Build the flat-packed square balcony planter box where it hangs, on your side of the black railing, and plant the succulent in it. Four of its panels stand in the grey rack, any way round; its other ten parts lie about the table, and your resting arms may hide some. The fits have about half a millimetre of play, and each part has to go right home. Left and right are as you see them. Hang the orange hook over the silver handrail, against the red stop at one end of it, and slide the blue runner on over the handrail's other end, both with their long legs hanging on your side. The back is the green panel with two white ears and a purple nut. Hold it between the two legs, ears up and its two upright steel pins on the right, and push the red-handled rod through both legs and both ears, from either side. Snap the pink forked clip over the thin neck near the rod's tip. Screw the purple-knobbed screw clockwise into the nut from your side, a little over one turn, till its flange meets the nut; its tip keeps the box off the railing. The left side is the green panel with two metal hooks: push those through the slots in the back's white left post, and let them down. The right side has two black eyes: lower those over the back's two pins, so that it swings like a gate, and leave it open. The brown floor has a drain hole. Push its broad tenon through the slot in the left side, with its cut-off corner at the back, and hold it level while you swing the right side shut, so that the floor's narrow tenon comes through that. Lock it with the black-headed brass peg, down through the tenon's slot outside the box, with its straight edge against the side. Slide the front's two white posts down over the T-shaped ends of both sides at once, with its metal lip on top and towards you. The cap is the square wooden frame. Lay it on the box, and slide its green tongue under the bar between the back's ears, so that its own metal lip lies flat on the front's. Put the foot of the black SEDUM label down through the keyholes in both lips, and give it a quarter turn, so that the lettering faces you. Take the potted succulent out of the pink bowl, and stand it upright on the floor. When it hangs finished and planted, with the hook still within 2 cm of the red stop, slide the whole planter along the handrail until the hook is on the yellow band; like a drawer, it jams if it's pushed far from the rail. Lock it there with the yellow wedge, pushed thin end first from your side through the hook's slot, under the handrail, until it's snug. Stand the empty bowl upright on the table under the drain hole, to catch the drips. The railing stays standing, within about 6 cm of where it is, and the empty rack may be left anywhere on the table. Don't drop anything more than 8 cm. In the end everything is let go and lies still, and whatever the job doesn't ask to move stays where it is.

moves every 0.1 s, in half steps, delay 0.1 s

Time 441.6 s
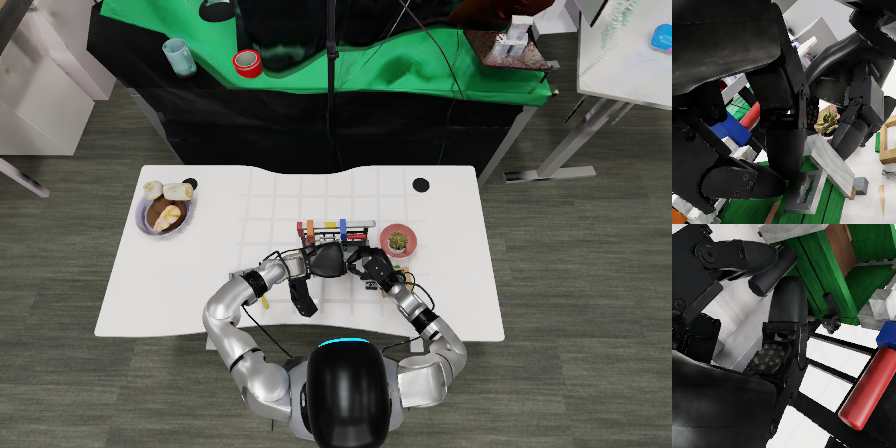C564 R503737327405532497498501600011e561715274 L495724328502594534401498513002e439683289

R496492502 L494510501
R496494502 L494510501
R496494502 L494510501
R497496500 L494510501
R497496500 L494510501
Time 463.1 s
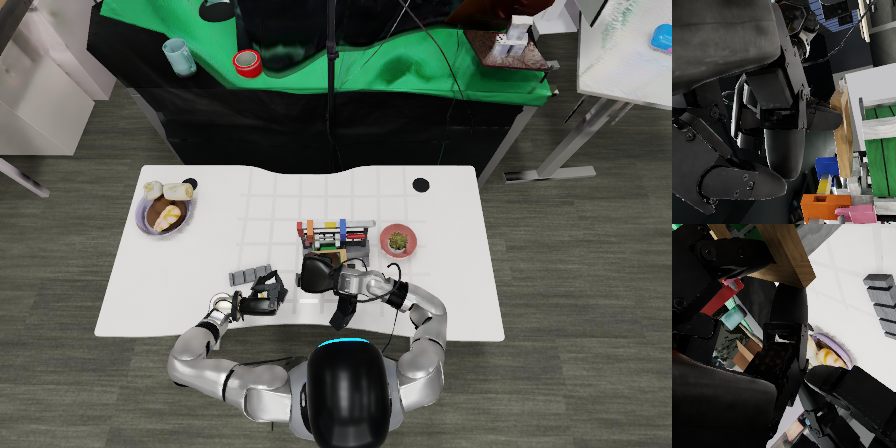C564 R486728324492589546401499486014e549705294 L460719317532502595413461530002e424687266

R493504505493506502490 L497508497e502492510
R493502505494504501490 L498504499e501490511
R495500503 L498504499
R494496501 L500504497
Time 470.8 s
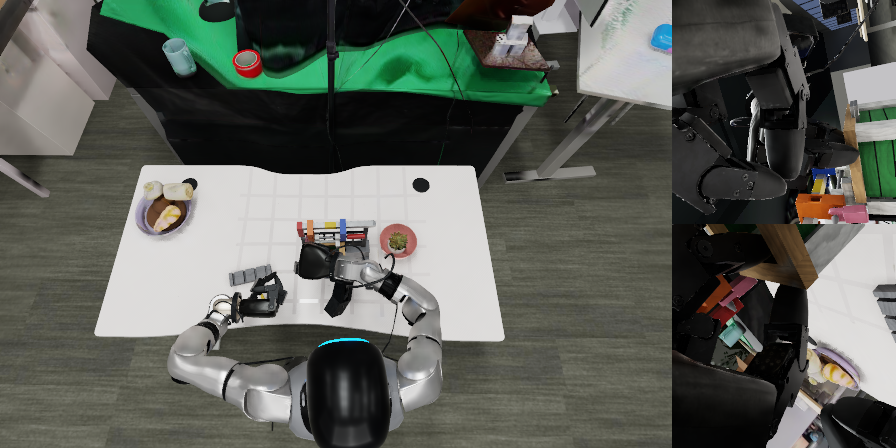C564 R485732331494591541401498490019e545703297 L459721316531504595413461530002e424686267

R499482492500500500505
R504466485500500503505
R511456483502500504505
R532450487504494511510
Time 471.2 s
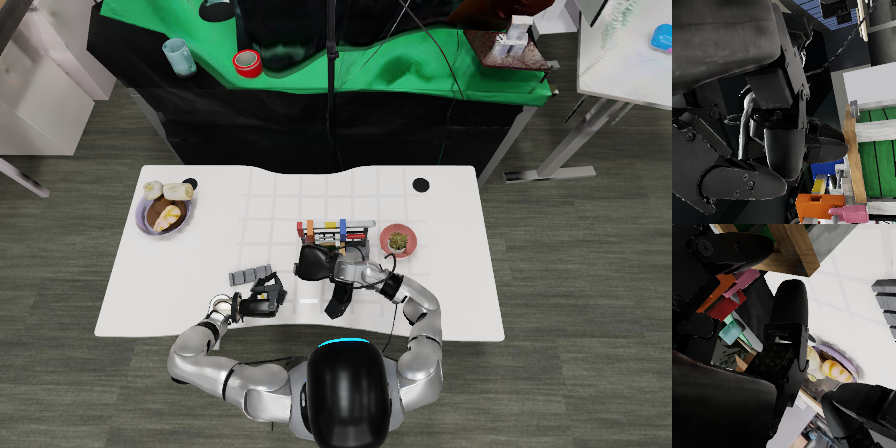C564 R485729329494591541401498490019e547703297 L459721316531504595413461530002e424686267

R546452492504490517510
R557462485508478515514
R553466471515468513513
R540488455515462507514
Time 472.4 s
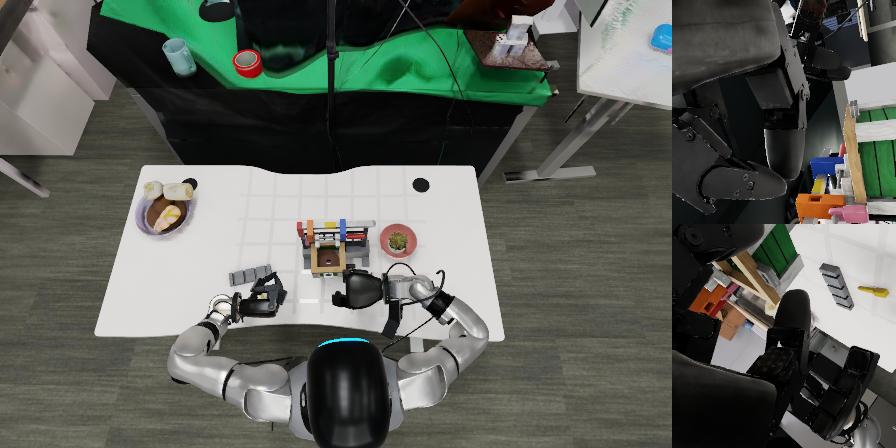C564 R507732313466588534411480460038e570700281 L459721316531504595413461530002e424686267

R575534498488524511509
R571530502489526507508
R569536511489530504509
R570542516487532500508
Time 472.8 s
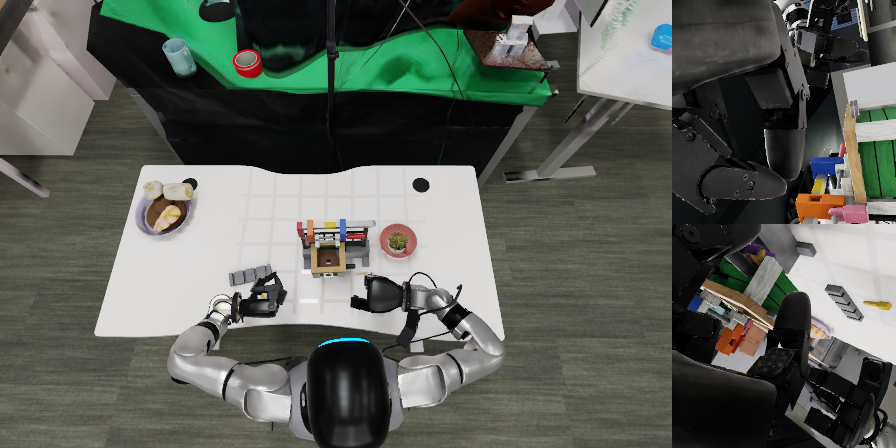C564 R519738310464588531408472473042e575699273 L459721316531504595413461530002e424686267

R557536516491528498508
R541546526488526493508
R529560534483528489507
R522558529482522487506
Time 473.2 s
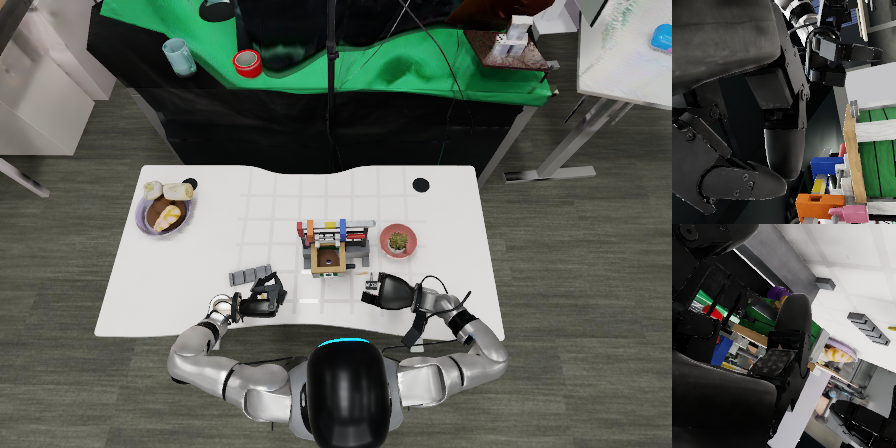C564 R526744314469590531405471490046e576699270 L459721316531504595413461530002e424686267

R514556524484516482506
R504552524485510477505e474526522
R496552520485508477505
R502546517487506478505
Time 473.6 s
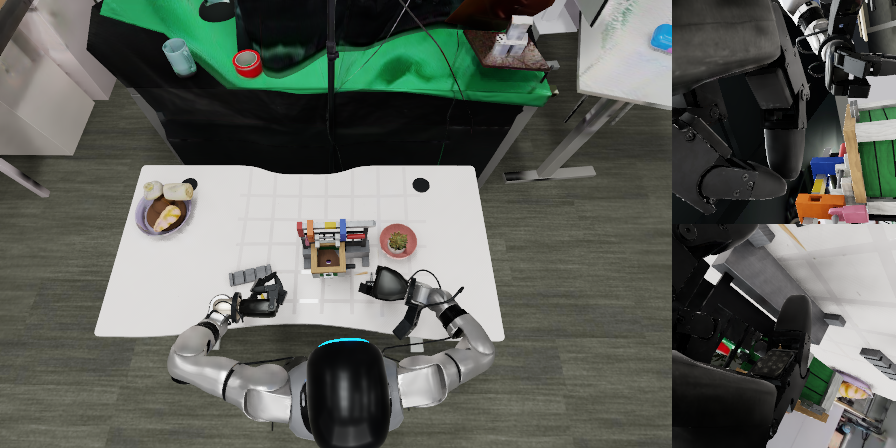C564 R526752319479594527402479500047e572704274 L459721316531504595413461530002e424686267

R509528511493504486505
R508526506493502486505
R508524506494500485505
R502524510496500483505
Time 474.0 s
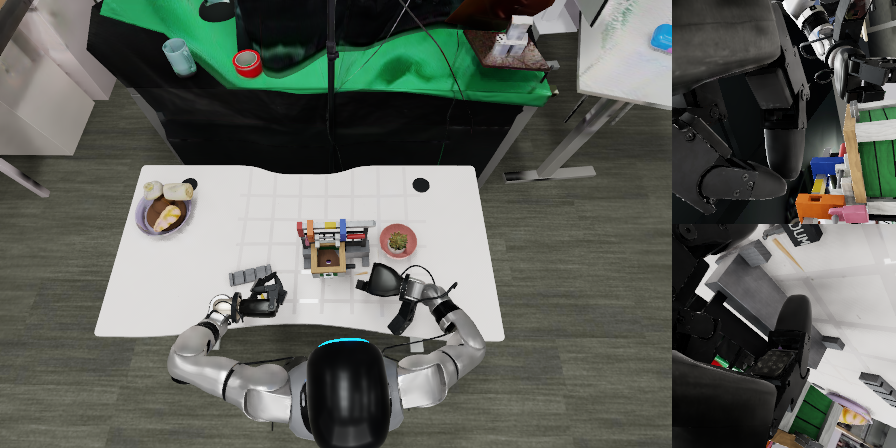C564 R526756321487596524401486503047e569706277 L459721316531504595413461530002e424686267

R505522507496500483505
R503522505494500485505
R505518504496500489505
R506518505497500487505
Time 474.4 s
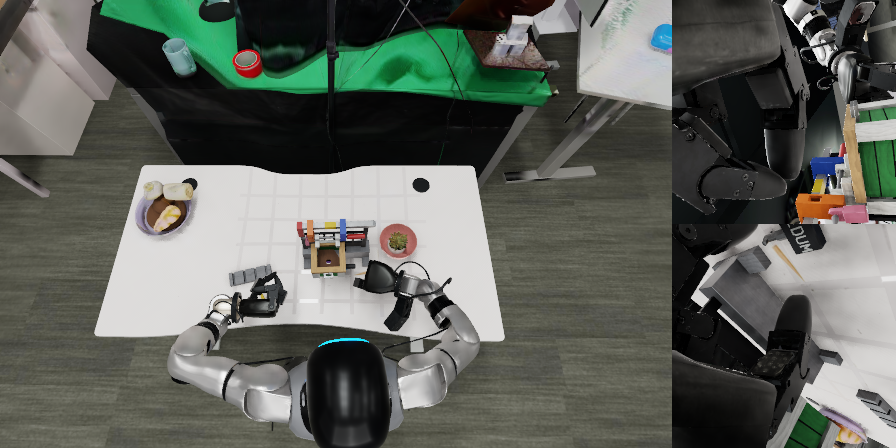C564 R525758323494597522400493503047e566707280 L459721316531504595413461530002e424686267

R508516506499500486505
R507512504497500487505
R508510499498500493505
R507508498
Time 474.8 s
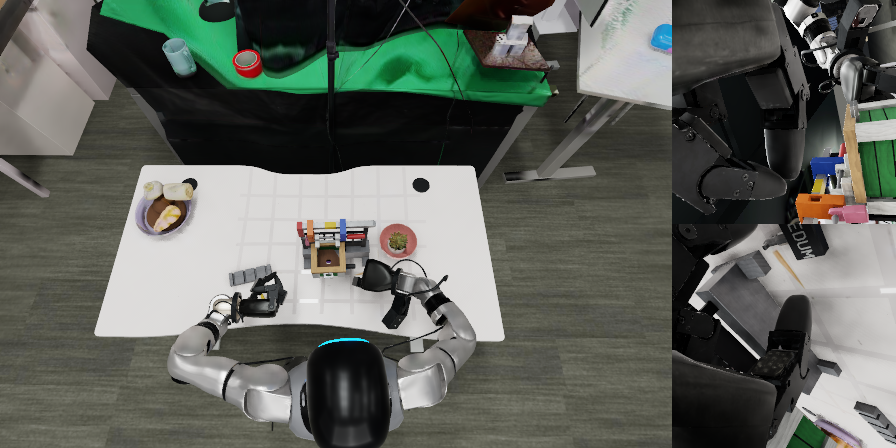C564 R526759325498598522400498503047e565707281 L459721316531504595413461530002e424686267

R507506498
R505506497
R505504497
R504504498
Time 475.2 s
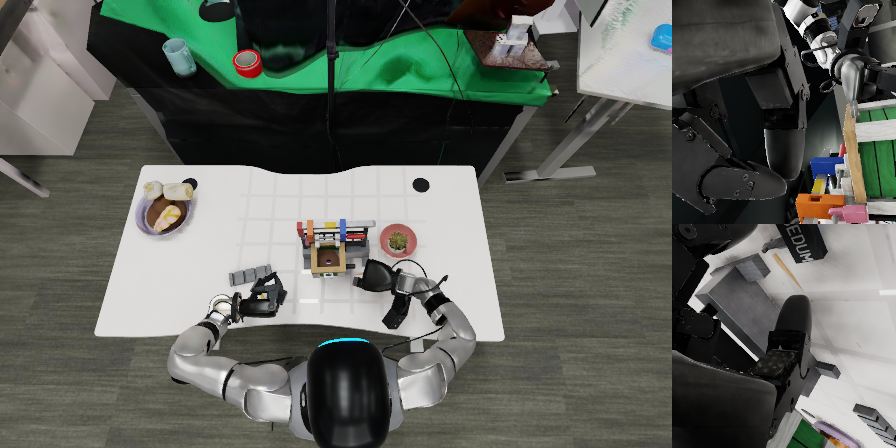C564 R526760324499598522400498503048e565707281 L459721316531504595413461530002e424686267

R504502498
R503502500
hold
hold
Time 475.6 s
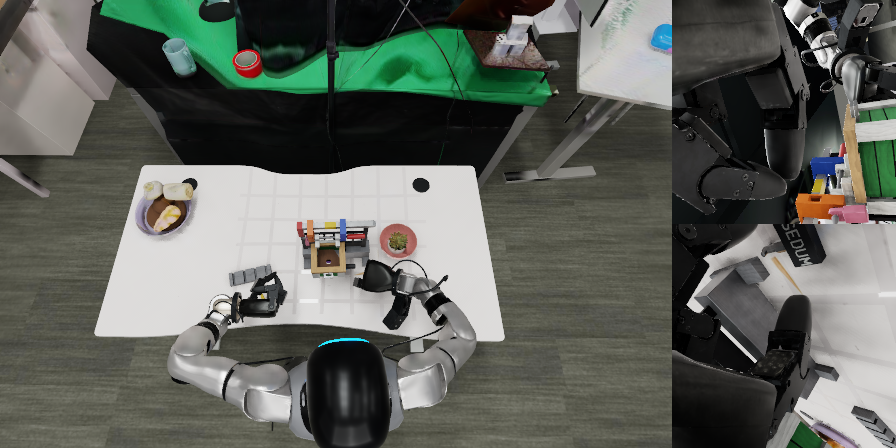C564 R526760324500598521400499503048e565707281 L459721316531504595413461530002e424686267

hold
R500510503
R501520506498502499500
R501530508498502499496
R499536510500504500500
R501530508
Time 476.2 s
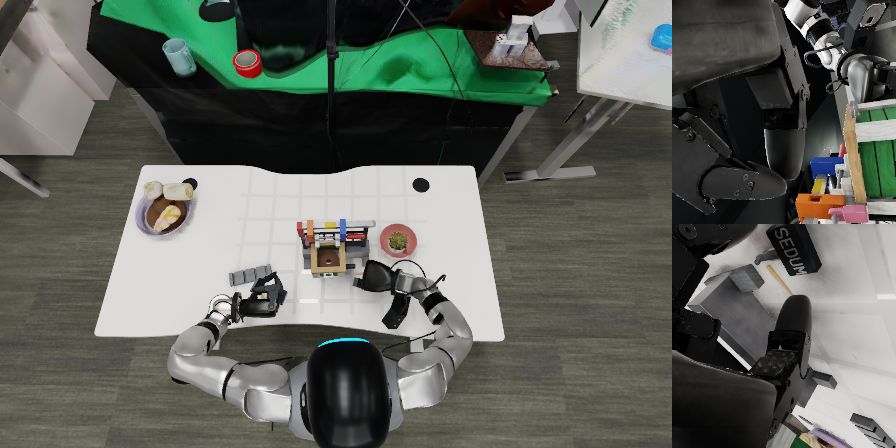C564 R526764325500598520400499504048e563708282 L459721316531504595413461530002e424686267

R502524507
R502514504
R500510503
R499506502500500500475
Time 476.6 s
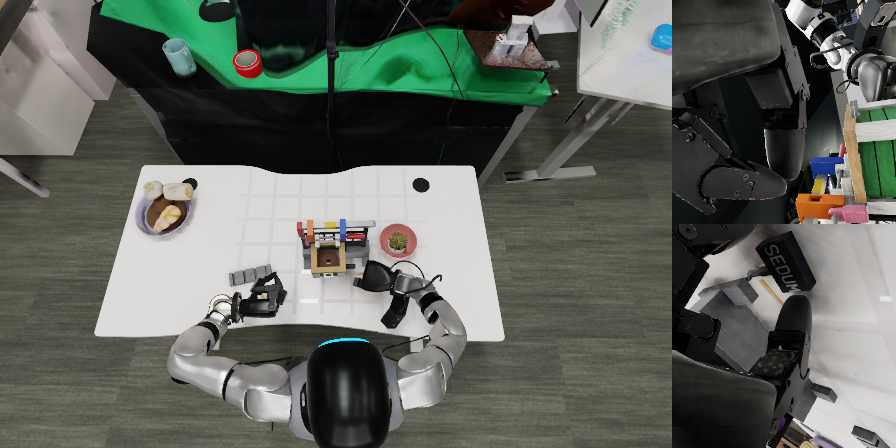C564 R527767326501598521400500505048e560709283 L459721316531504595413461530002e424686267

R497502503500500500475
R497502500500500500481
R498502499500498500491
R498502499500498500491
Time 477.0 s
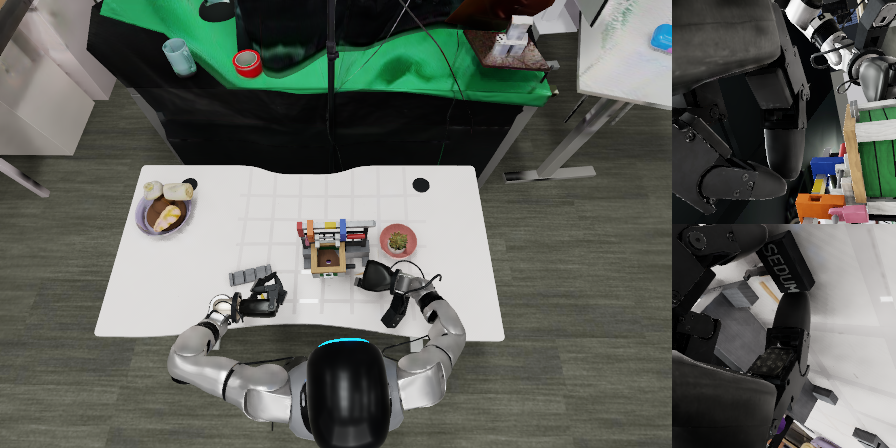C564 R527768326501598521400500505033e560710284 L459721316531504595413461530002e424686267

R498502499500498500491
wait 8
R501494498
R503486497
R505472494
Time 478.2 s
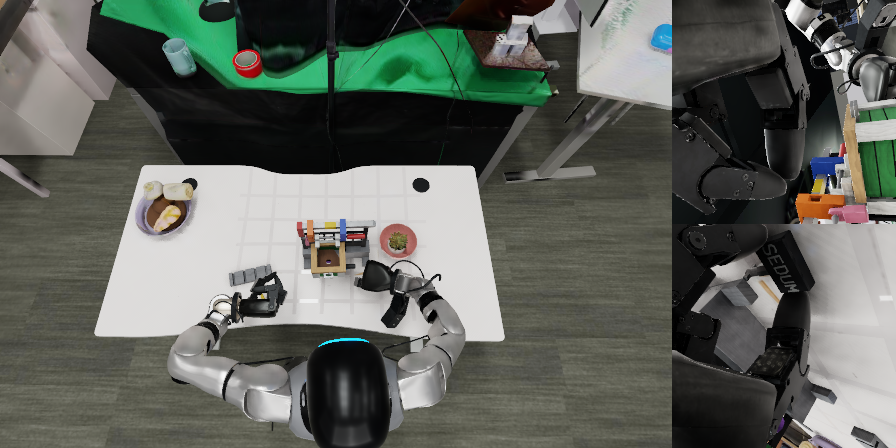C564 R527768326501598521400500504033e560709284 L459721316531504595413461530002e424686267

R505458494
R503456497501502506490
R500460497502502507490
R497472500501502506490
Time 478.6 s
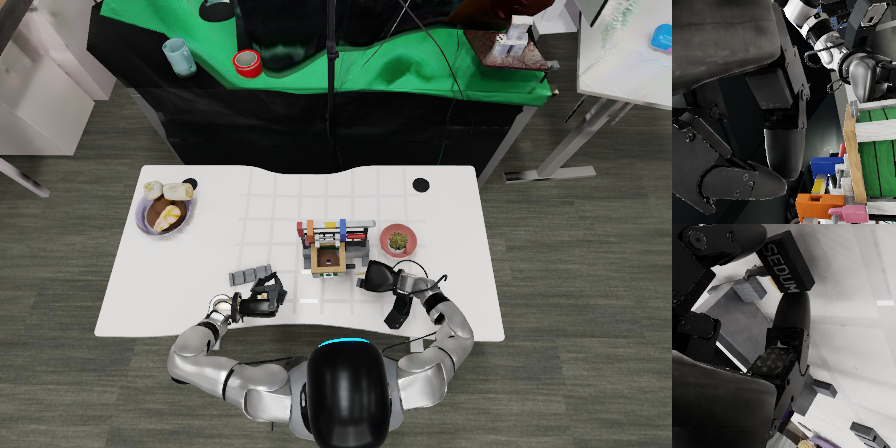C564 R529763324502598520400502504033e564708282 L459721316531504595413461530002e424686267

R497482503
R496488505
R498490506
R498490506
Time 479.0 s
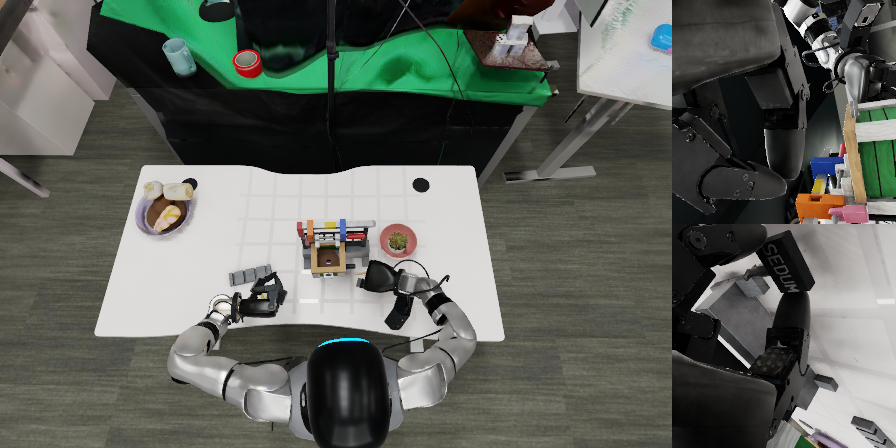C564 R529761324502598519400501504033e565707281 L459721316531504595413461530002e424686267

R498490506
R499492504
R500494503
R500496503
hold
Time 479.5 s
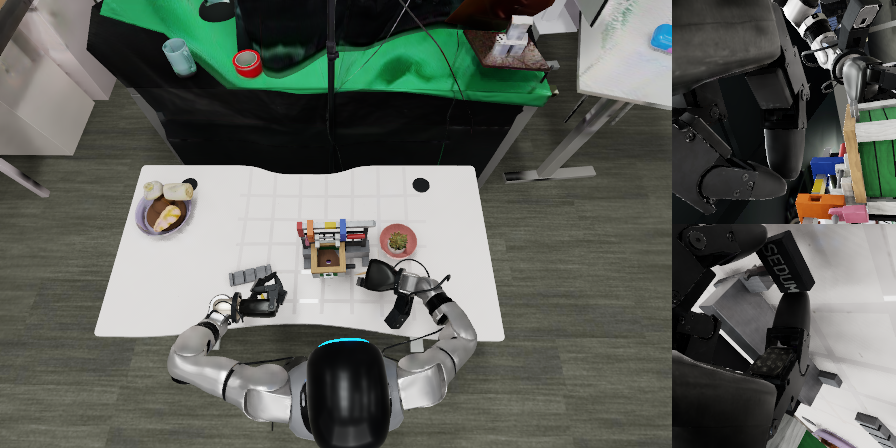C564 R528760324501598520400500505033e565707281 L459721316531504595413461530002e424686267

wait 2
R505500497499502502490 L507496498497502497514
R509498492496504502490 L512494495495502496506
R520490483486510504490 L532482487487506487505
R527482473476516506490 L544474479483508480500
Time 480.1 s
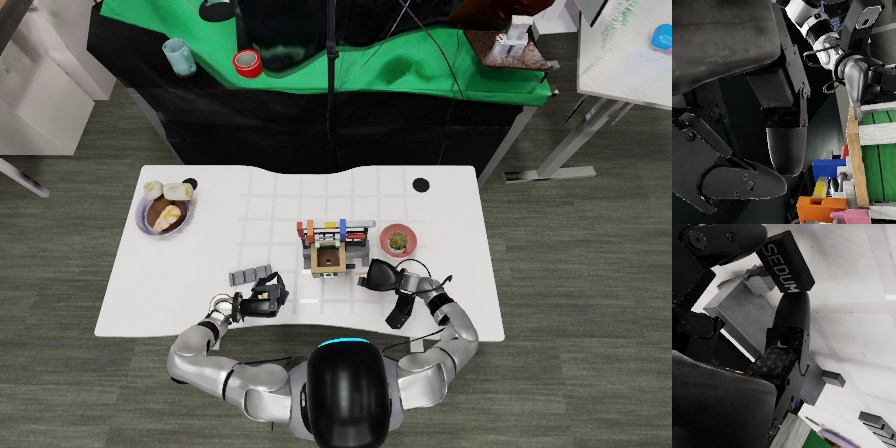C564 R529760324500598519400499507033e566706281 L461720316532504595413462532004e424685267

R520446488481520507490 L555454481475506474507
R506412508491522508490 L560440488468502470506
R482392524507518516490 L546436504464490475509
R467392530518516525490 L531440518462480476507
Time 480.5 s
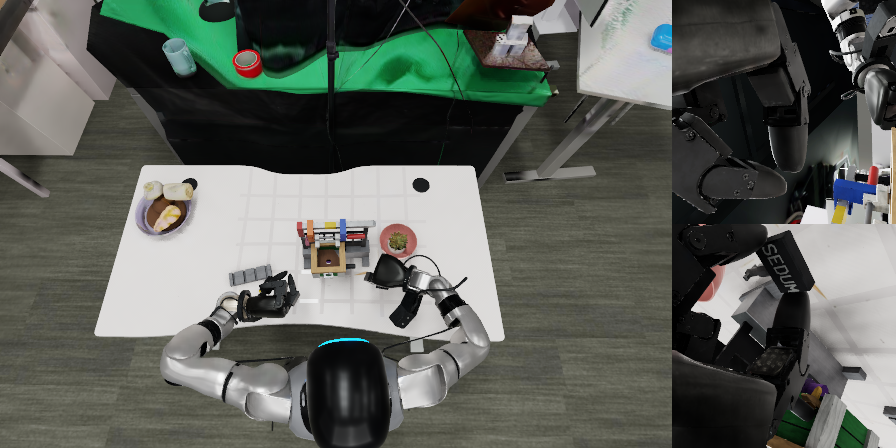C564 R533750323499599511402497518033e571703278 L469710314535512593409479537007e423680266

R461408522521512534490 L531430518465480479511
R463420516520512538490 L542420515468486476511
R468438507515510538490 L559432489473500473514
R470446501513508537490 L568450471478512471512
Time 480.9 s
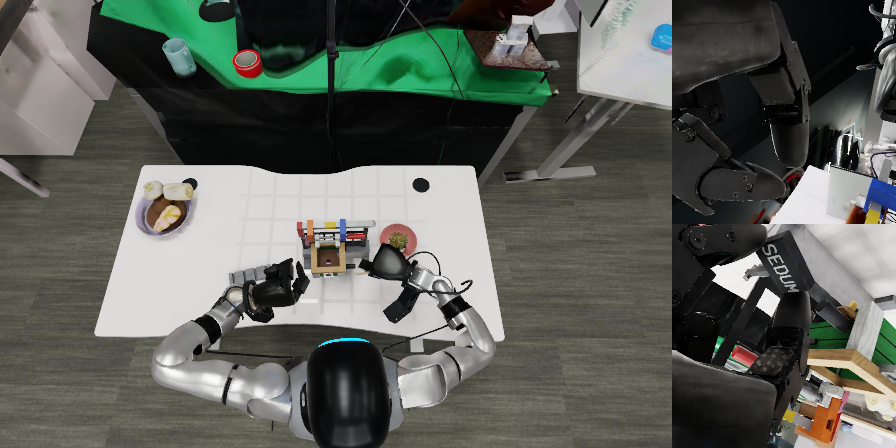C564 R526736326482596522406476524033e572702276 L474697318527525593404496529012e422673265

R476460498511506530490 L559466466485516474509
R475460495509506533490 L552482475482510475510
R471458494509506539490 L545500483475504471509
R469456490505508544490 L540514489468498470508
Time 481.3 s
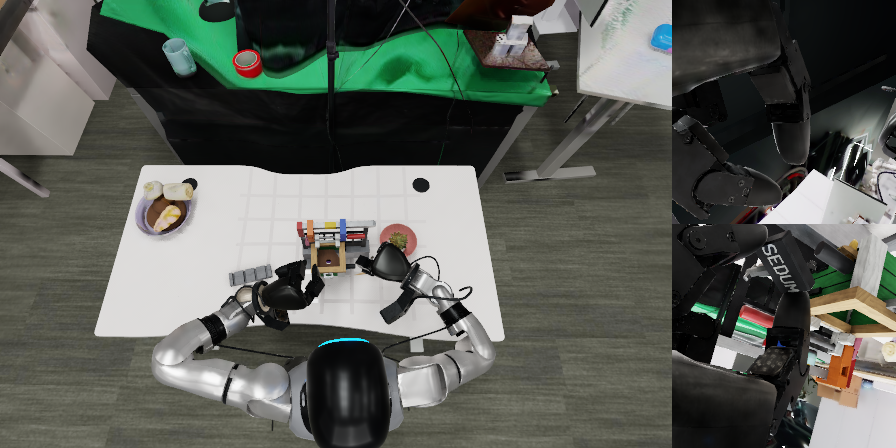C564 R520729326464589529413457526033e572704273 L483692314537531588407514534018e423672266

R468458489504510545490 L532522496463494472506
R466460490500510544490 L530530499460494477505
R464462490497510544490 L533538499457494480505
R462466492493510543490 L532538496457496483505
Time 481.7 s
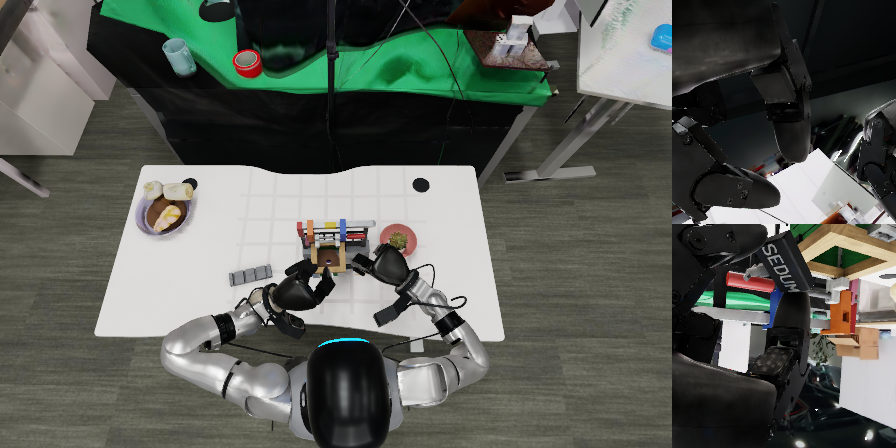C564 R513723324444576532429435529033e570709269 L489695314540543581410535526021e424677271

R461470491489510541490 L532536493460498485505
R474482494491506526490 L521520494475500489505
R477486494489504522490 L516514493485502493505
R475488492486502520490 L511508493490502497500
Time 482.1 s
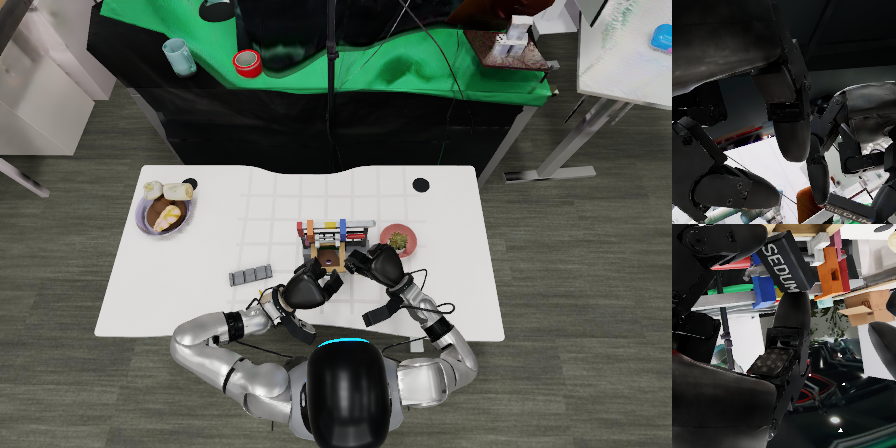C564 R507718323430564533447423536033e566714268 L493700314542555572413546516021e426681275

R471486491485502524490e468526492 L512508495491502498500
R481494492488502514490e476520491 L508506496494502498500
R484496494490502512490 L507502495
R485494496491500511490 L504500495
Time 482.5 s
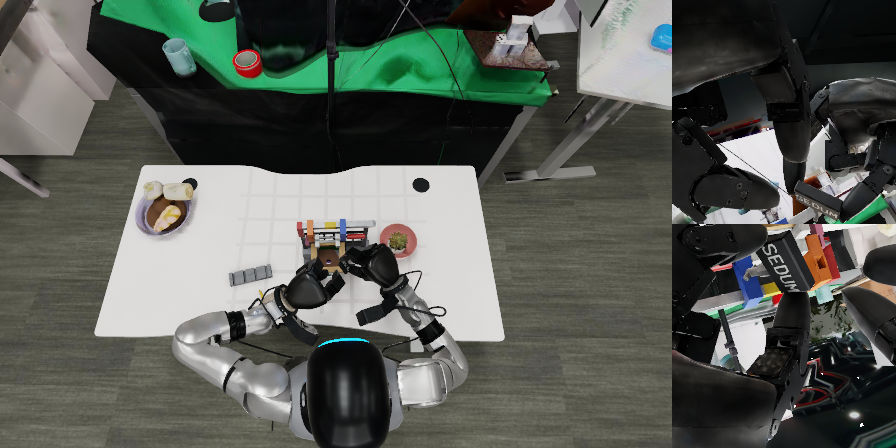C564 R503715323424558530457421543033e562717267 L494701314542558570413547514022e427681275

R482492493488500514490 L505498494
R481492492488498514490 L505498494
R484494492492498509490 L505498494
R485496493494498508490 L504498495
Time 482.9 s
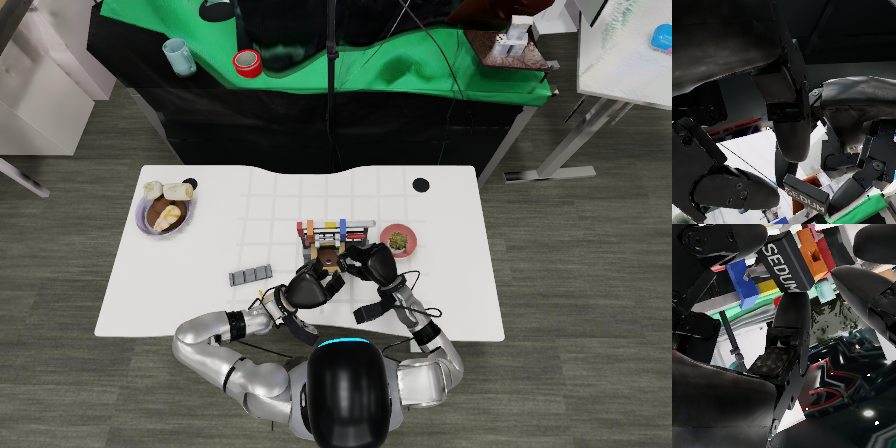C564 R501714323420553528464420548033e560719267 L494701314543558570413547514022e427681275

R485494493494498508490 L504498495
R485496493495498506490 L503498497
R489498491
R491500492
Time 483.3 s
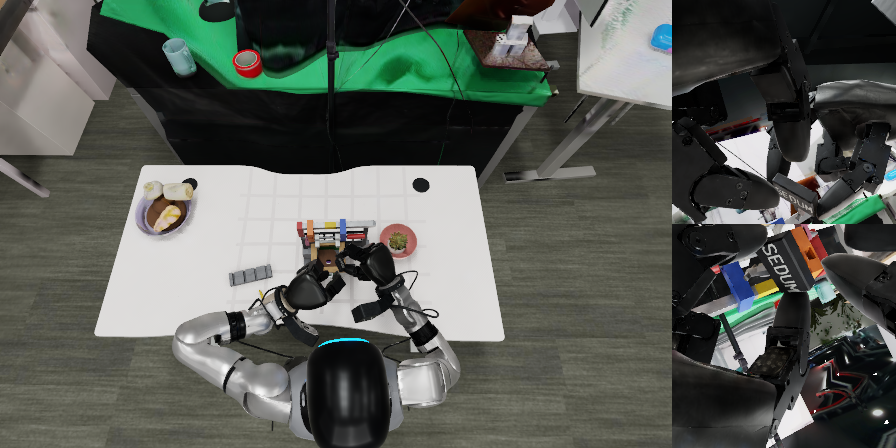C564 R499713323418551527467421551033e559719267 L494701314543558569413548514022e427682275

R491500492
R491502492
R492502491
R495502493
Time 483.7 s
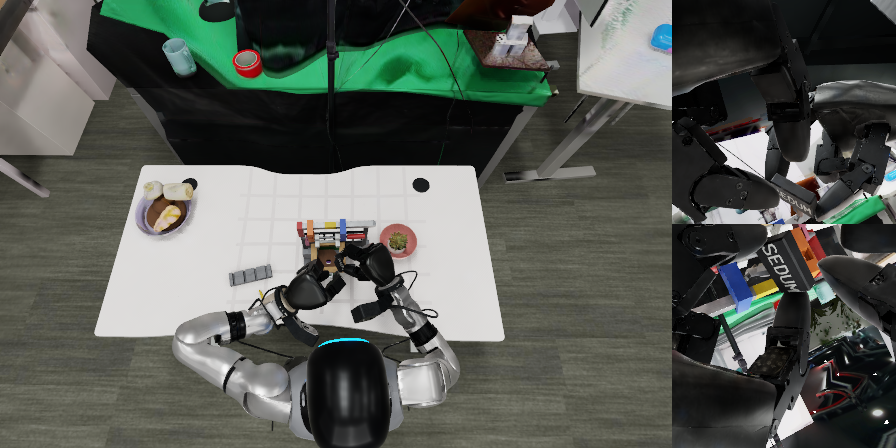C564 R499713322418551526467421551033e558720267 L494701314544558569413548514022e427682275

R498500496
R497502497
hold
hold
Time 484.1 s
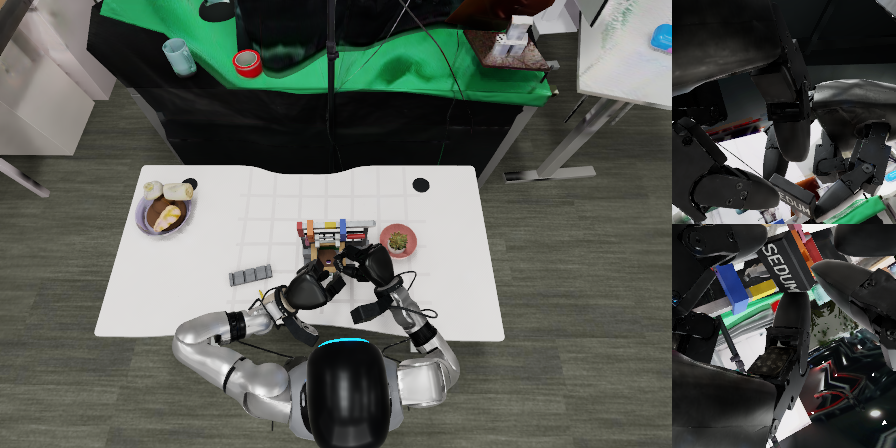C564 R498713322418551526467421551033e558720267 L494701314544558569413548514022e427682275

hold
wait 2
L505506507499498502500
L508510512500496503500
L510516519499494504496
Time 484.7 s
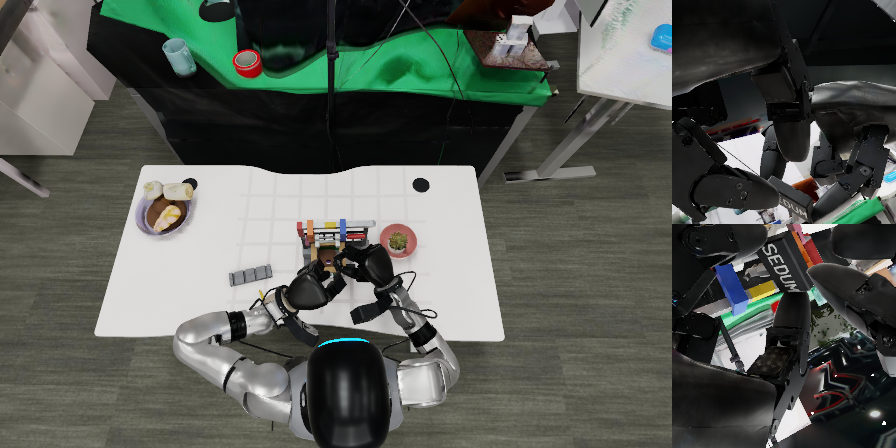C564 R498713322418551526467421551033e558720267 L495701314544558569414548515022e427682276

L505516522501492506500
L505514519501494506500
L503512518502494507500
L500508513502496504500
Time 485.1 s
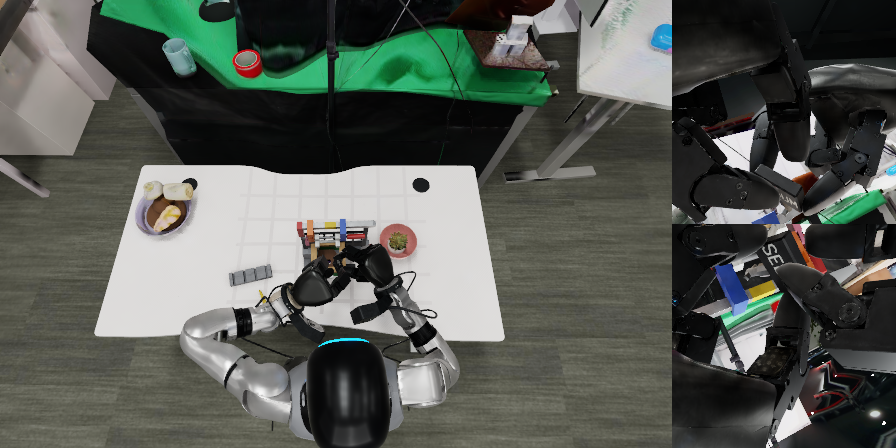C564 R498713322418551526467421551033e558720267 L497704316541559569413547512022e429684278

L501508511
L501508514
L504510514
L501508511500498503480
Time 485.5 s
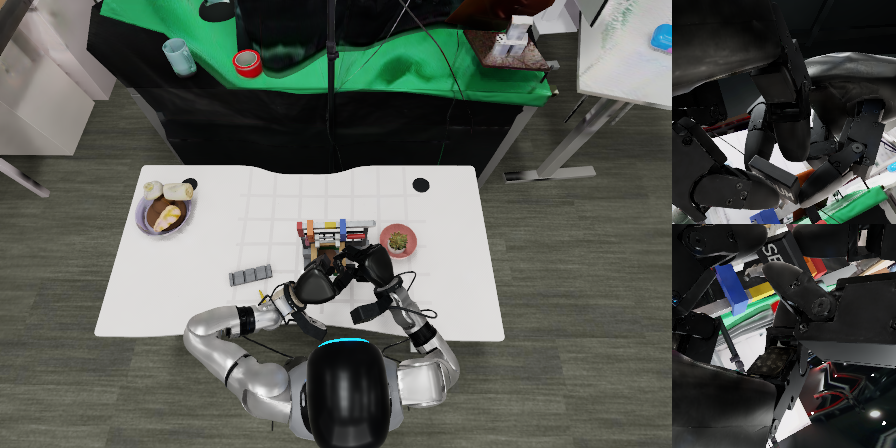C564 R498713322418551526467421551033e558720267 L498705318540559570412547511022e430685280

L499504507500498503480
L498502506500498503488
hold
hold
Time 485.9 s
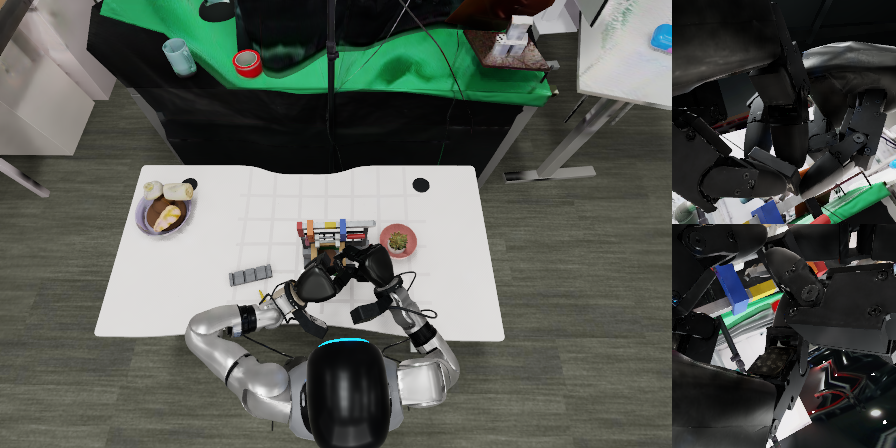C564 R498713322418551526467421551033e558720267 L498706319539560570412546510007e431686280

hold
hold
hold
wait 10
R500500500500498500518
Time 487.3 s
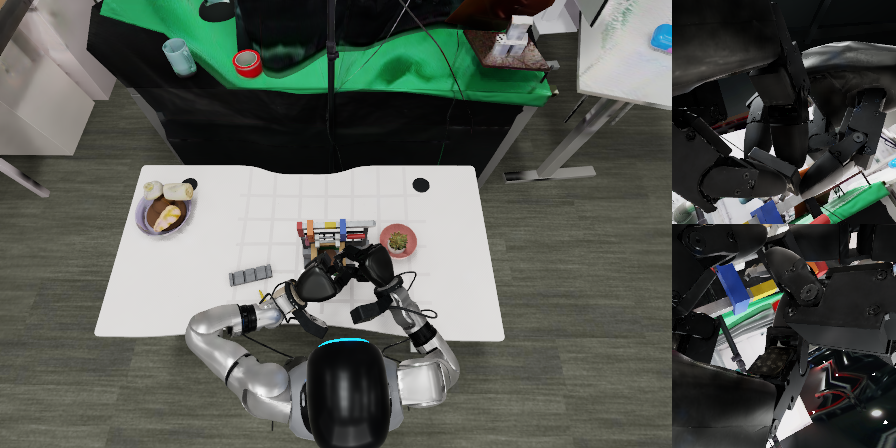C564 R498713322418551526467421551033e558720267 L498706319539560570411545510007e431686280

R500500500500498500518
R500500500500498500512
R505500507499504502508
R506500508499504502507
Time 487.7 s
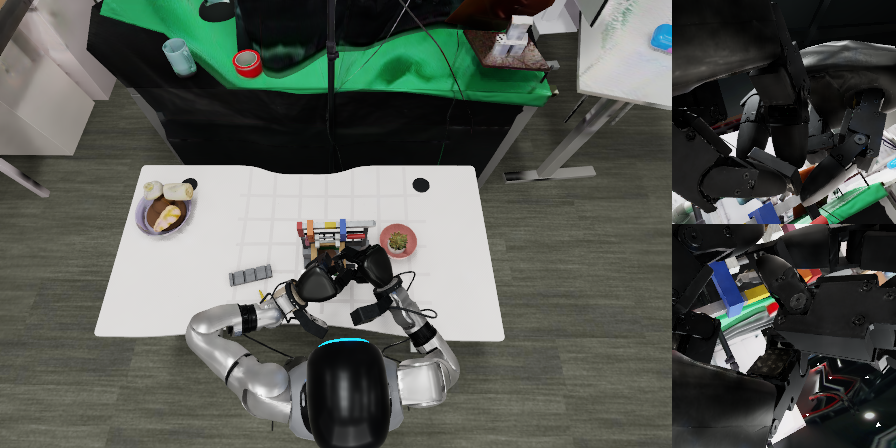C564 R498713321418551524465421550039e558720267 L499706319539560570412545511007e431686281

R505500507499504502506
R505498504500502500506
R503498503500502500505
R502498501502502501505
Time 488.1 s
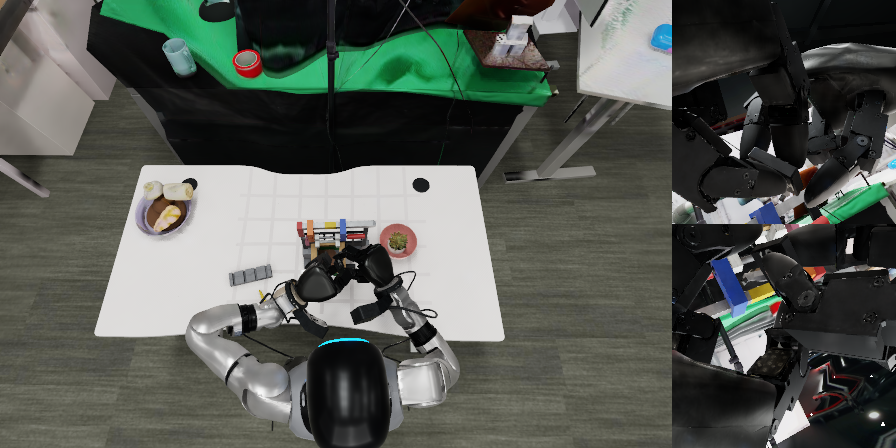C564 R498713322418551525466421551040e558720267 L498706319539559570412545511007e431686281

R507494498502500501505
R512490495502500501505
R522484490500498500505
R527480483500498500505
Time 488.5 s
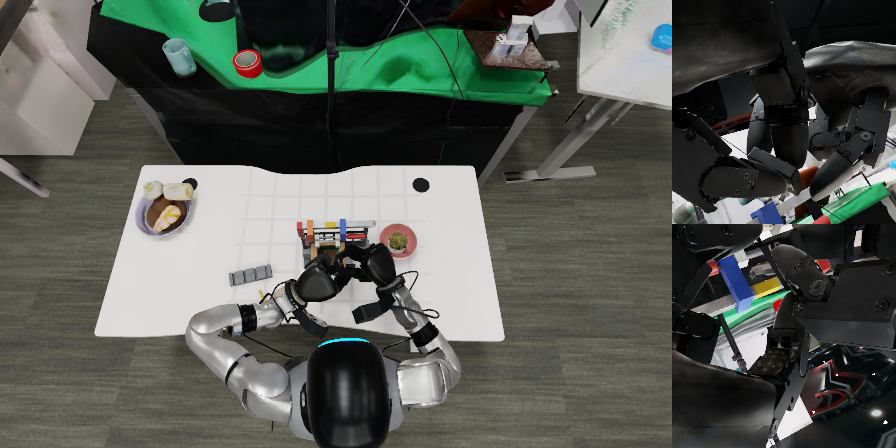C564 R500712322418551526467421551041e559719266 L498706319539559570412545511007e431686280

R527478486
R522480487
R512486492
R505494494
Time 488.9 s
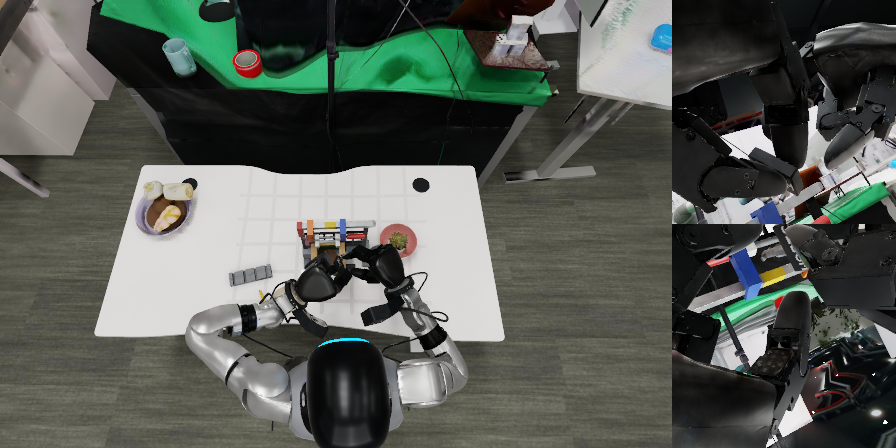C564 R504709320418551526467421551041e562718264 L498706319539560570412545510007e431686280

R501498496
R501500496
R501500496
R500502497
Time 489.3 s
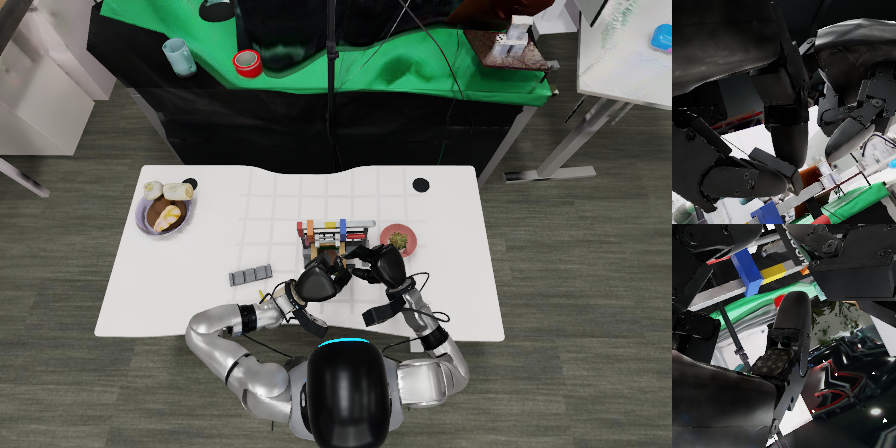C564 R505708320418551526467421551041e563717264 L498706319539560570412545510007e431686280

R500502497
hold
hold
hold
